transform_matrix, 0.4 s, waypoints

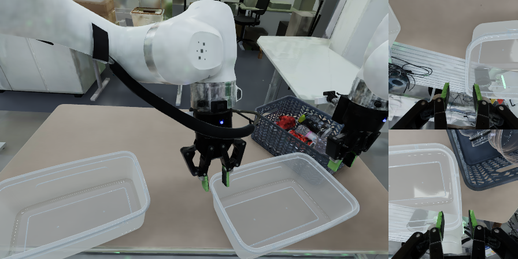R 285 -366 163, -11 -4 -99, 31 -95 0, 43. L 214 -41 164, -36 -12 -93, 30 -95 1, 43. Camera -88 35 552, 78 -5 -62, -2 -100 6
right matrix: 0.944 0.311 -0.110 0.285 0.308 -0.950 -0.039 -0.366 -0.117 0.003 -0.993 0.163; gripper: 0.043
left matrix: 0.884 0.301 -0.358 0.214 0.276 -0.954 -0.121 -0.041 -0.378 0.008 -0.926 0.164; gripper: 0.043

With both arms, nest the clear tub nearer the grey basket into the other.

right matrix: 0.937 0.331 -0.116 0.283 0.328 -0.944 -0.039 -0.375 -0.123 -0.001 -0.992 0.157
left matrix: 0.866 0.336 -0.372 0.209 0.308 -0.942 -0.134 -0.054 -0.395 0.001 -0.919 0.158; gripper: 0.044
